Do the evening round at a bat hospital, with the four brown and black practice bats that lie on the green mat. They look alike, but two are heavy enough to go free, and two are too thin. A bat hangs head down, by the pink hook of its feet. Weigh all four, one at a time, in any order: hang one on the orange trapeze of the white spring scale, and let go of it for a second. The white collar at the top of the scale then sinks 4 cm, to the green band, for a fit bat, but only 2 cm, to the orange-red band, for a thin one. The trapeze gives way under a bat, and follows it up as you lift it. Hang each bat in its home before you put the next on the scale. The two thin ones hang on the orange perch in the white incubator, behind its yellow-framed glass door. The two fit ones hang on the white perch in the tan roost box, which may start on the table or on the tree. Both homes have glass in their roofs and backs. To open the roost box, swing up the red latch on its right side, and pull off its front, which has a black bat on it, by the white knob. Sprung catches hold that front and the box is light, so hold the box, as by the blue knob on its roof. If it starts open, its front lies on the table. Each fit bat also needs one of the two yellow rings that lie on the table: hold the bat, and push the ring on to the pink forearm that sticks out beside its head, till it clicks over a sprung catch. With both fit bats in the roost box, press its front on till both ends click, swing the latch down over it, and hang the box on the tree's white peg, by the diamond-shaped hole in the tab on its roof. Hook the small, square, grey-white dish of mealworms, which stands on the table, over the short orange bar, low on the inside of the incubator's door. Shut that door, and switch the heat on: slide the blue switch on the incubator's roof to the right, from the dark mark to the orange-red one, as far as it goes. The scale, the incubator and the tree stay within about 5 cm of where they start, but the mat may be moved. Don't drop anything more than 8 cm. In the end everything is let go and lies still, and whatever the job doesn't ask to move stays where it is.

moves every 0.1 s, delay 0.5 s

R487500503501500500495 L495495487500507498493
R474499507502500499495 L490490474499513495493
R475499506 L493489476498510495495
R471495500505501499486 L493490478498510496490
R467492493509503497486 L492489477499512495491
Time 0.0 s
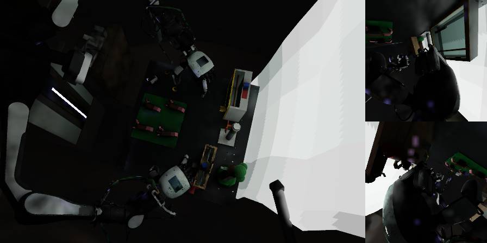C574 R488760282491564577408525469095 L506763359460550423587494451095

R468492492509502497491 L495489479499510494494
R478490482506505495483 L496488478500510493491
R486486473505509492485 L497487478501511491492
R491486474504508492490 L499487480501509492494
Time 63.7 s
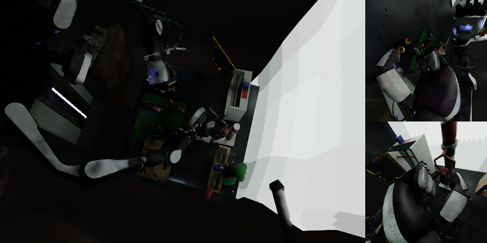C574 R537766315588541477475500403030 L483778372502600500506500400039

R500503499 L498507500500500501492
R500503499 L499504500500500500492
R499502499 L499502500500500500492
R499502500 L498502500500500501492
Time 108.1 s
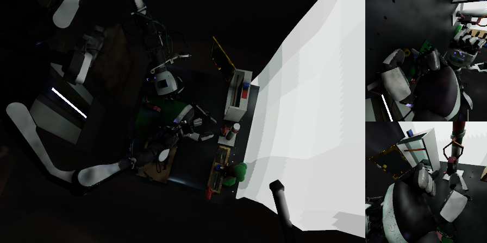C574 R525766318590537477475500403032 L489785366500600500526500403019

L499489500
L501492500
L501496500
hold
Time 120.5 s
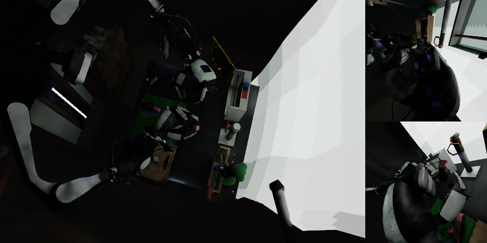C574 R508747314590544501481541411023 L502745340446513417582487444029

R508505456488506503490 L487503501503509492500
R507506454488506504490 L486503500503510492500
R506504453488507504490 L488503499502509492500
R505502452489507503490 L489504498502509492500
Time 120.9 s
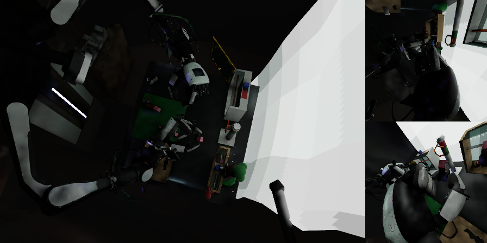C574 R511751303587548493479526406023 L495746340437522426572482433029

R505501452490507503490 L489506499503510492500
R504499467493505501490 L487508497503512490500
R502497482496503499490 L487510496503513489500
R501498493 L489511496504514488505
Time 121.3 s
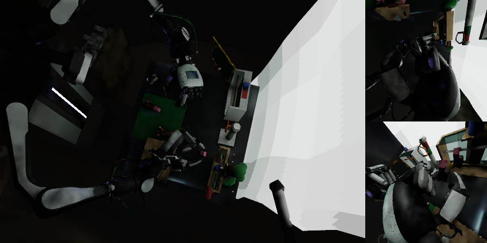C574 R513755289583552481472510404023 L489748340430533436560478423029

R501499496 L491512496504514487505
R500499496 L492513497504514488506
R500499497 L491514498504514488506
R500499496 L490514499504514488507
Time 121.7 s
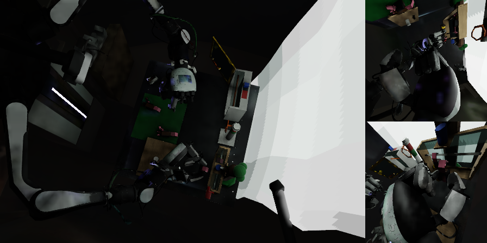C574 R515756277580553470466498406023 L483751340426544450544476414029

R501499496 L489513500505514488507
R501499496 L489513501505514488508
R500499497 L489513501504514488507
R500499497 L487513502504514488507
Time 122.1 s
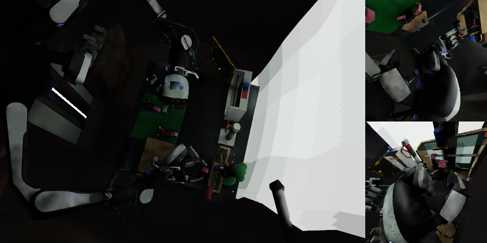C574 R515756276580552470466498406023 L479757339426560469521476405030

R501499497 L487511502504513489506
R501499497 L492506501502509493506
R500499497 L494504501502508493505
R500499496 L496505503502508492505
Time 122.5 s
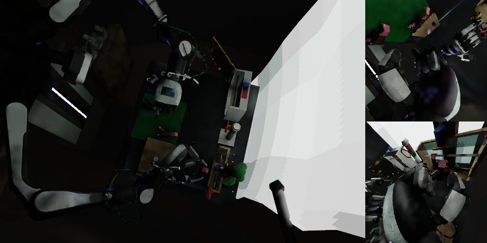C574 R515756276580552470466498406023 L475764341434574488498483402034

R500499496 L496505502502507492500
R501499496 L497503501501505495500
R501500496 L497503501501506494500
R500499497 L498504502501507493500
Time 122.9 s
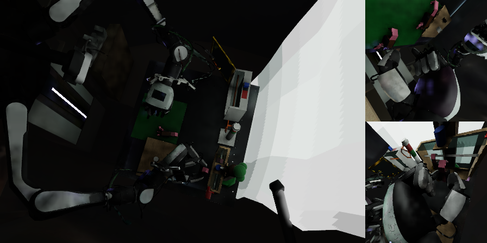C574 R515756276580552470466498406023 L471768342443582503480490402036

R500499497 L498504502502507492500
R500499496 L498503501501506494500
R501500496 L499501500500504497500
R500500497
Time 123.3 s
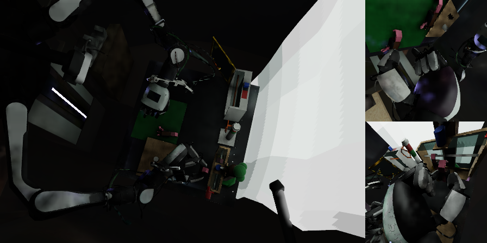C574 R515756276580552470466498406023 L469770344451587511470495405037

R500499497
R500499497
R500499496
R501499496
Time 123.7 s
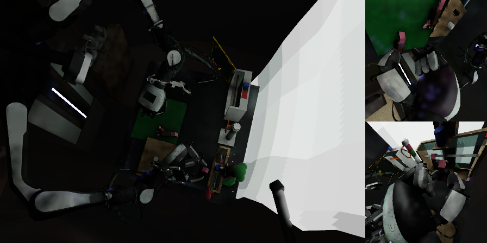C574 R515756276580552470466497406023 L468772345460590517462501408037

R501499496
R501499497
R500499497
R500499497
R500499496
R501499496
R501499496
R509501495
R517503494
R519503493
R517502494
R515502495
R514502494
